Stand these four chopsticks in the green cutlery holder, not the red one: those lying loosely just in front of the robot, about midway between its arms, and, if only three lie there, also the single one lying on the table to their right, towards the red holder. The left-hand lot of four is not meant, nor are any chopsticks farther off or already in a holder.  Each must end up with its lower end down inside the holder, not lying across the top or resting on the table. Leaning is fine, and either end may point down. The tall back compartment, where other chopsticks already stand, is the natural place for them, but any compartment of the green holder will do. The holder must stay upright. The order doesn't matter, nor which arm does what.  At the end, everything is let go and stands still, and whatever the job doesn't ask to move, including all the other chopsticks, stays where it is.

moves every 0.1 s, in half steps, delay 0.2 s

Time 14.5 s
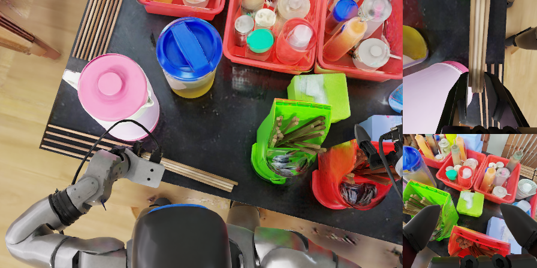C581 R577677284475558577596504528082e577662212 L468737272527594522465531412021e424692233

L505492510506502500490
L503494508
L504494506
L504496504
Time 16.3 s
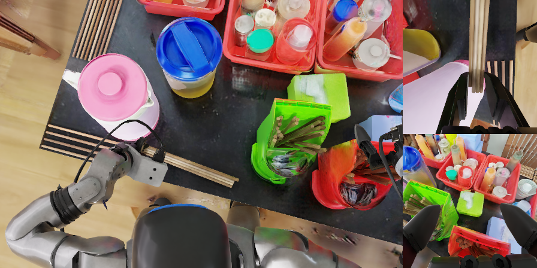C581 R577677284475558577596504528082e577662212 L470732277526591532457541419021e424691236

L565420544548554527490
L567416539546556527490
L567400539546556523490
L565390540543554519490
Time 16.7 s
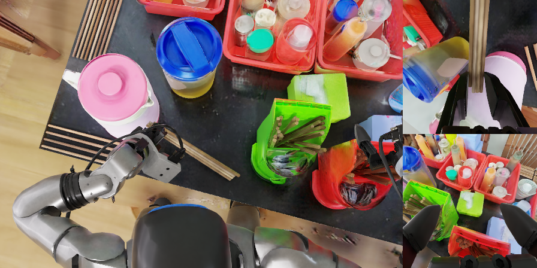C581 R577677284475558577596504528082e577662212 L482715287528580553428554456021e428687248

L561382542543548515490
L557374544543544515490
L553368544543540513490
L553364542543538513490
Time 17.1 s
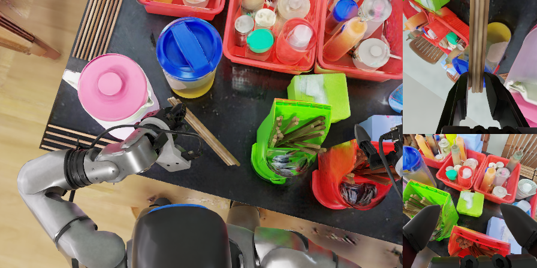C581 R577677284475558577596504528082e577662212 L493694296538566565415552497021e434677259

L553362538543538513490
L553360534545536513490
L552358526547536513490
L554358520547536513490
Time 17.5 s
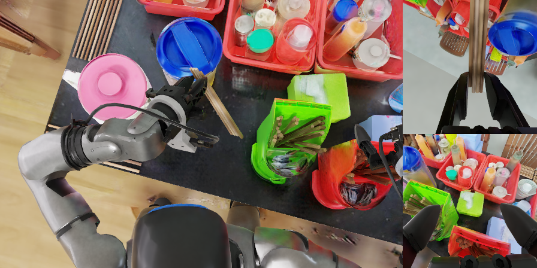C581 R577677284475558577596504528082e577662212 L503668302550549571415540533021e440663264

L559358508547536511490
L560362500545534509490
L567368479540536505490
L570374467536538505490
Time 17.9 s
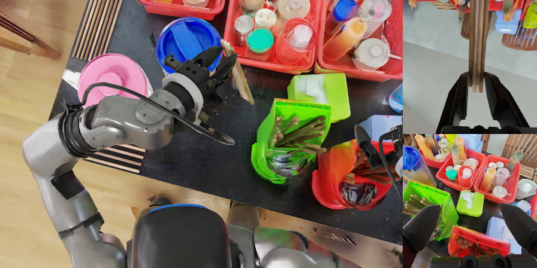C581 R577677284475558577596504528082e577662212 L515643303565532569424520562021e449648265

L574402439525544508490
L576426416515548511490
L576478410503550518490
L574512415499548520490
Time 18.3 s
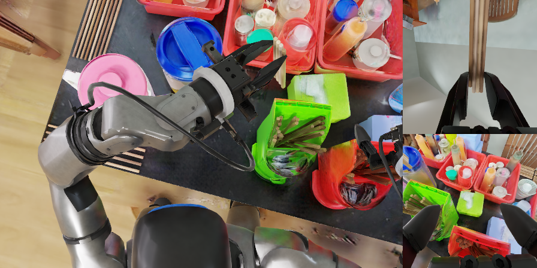C581 R577677284475558577596504528082e577662212 L530624292582524552445502584021e459637261

L556538444497536516490
L542548465499526514490
L523538486501514508490
L516524495500508504490
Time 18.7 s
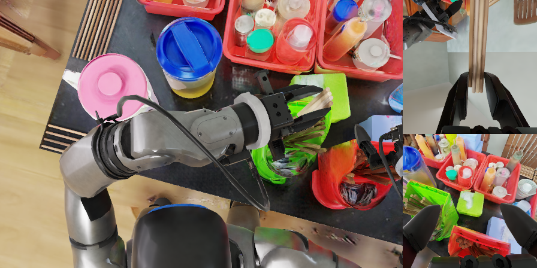C581 R577677284475558577596504528082e577662212 L541629279589534529469498595021e466633259

L506508502
L504502504
L500498506
L501496508
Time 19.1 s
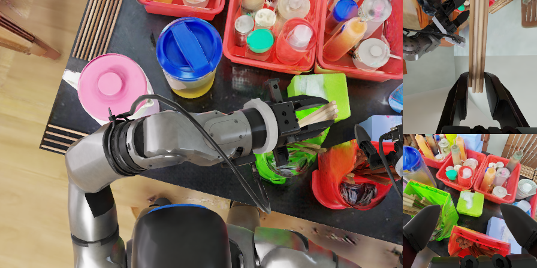C581 R577677284475558577596504528082e577662212 L543632277590536525474497597021e467634260

L501496508
L501496508
L500496506
hold
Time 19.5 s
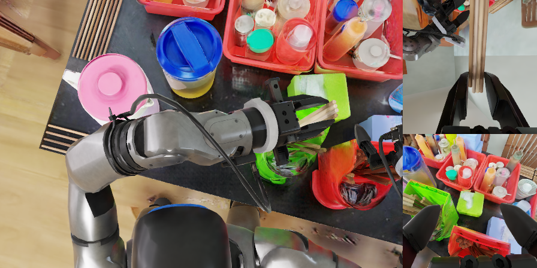C581 R577677284475558577596504528082e577662212 L543632278590536526473497596021e467634260

hold
hold
hold
hold
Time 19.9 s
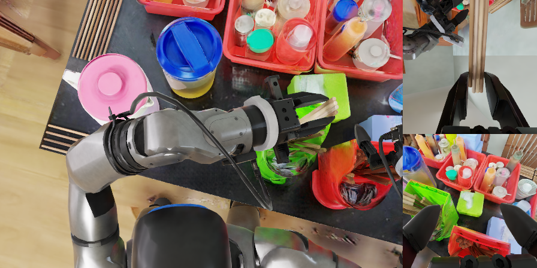C581 R577677284475558577596504528082e577662212 L543632279590535526473498596021e467635260

L504512500500502500490
L508526499500504502490
L516562497500510502490
L522588494500514504490
L520602493502514504490
L518602493506510502490
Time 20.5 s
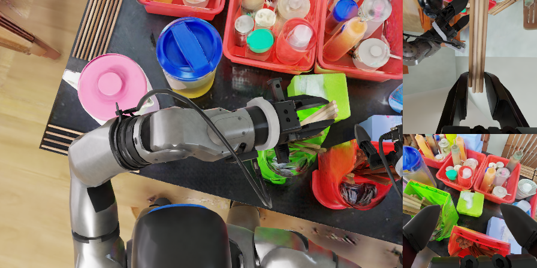C581 R577677284475558577596504528082e577662212 L545641279590537521477499597021e467640264

L514602497506504502490
L514602495506500502490
L512600497506494502490
L512600499504490500490
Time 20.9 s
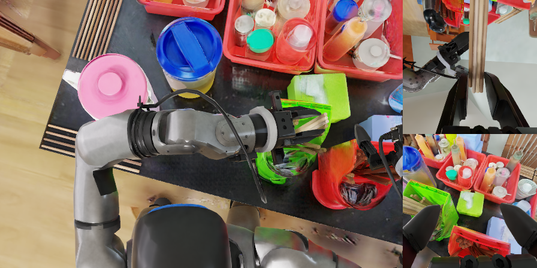C581 R577677284475558577596504528082e577662212 L548661279590539519480497598021e466652269

L510600499504486500490
L510600499504484500490
L508592499506484498490e512580497
L508586499506484498490e514578493
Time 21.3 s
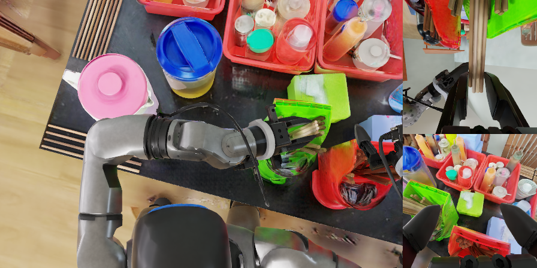C581 R577677284475558577596504528082e577662212 L549680279588540527472497596021e467665271

L506568502506484498490
L506552500506488498490
L506532498504492498490
L504520496502494498490
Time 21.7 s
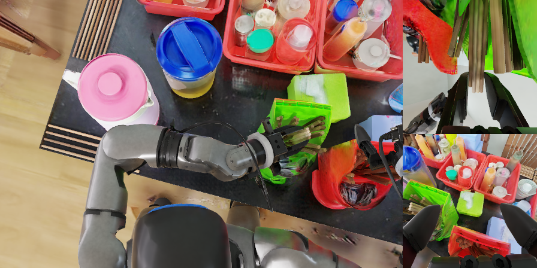C581 R577677284475558577596504528082e577662212 L550693280585540535463495593021e469676270

L504506496502498498516
L502500496500500498516
L502496494500500498513
L503496492
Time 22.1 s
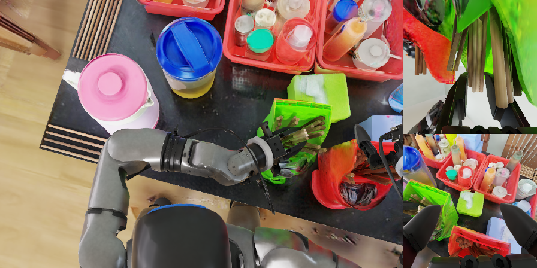C581 R577677284475558577596504528082e577662212 L550698281583539540459494591033e470679269

L503496492
L503496492
L502496494
L500498496
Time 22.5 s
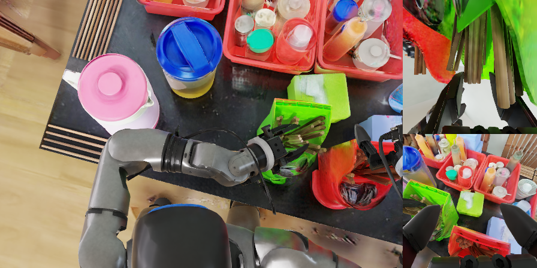C581 R577677284475558577596504528082e577662212 L550697280583539540459494591035e470679269

hold
hold
hold
hold
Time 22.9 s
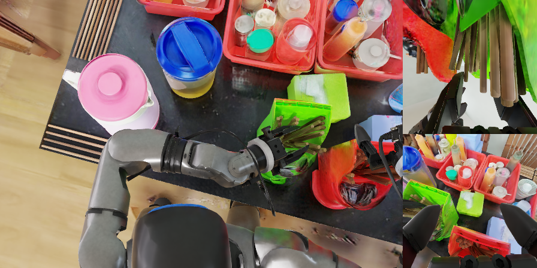C581 R577677284475558577596504528082e577662212 L551697280583539539460494591035e470679269

hold
L500478500
L500456500
L474432498
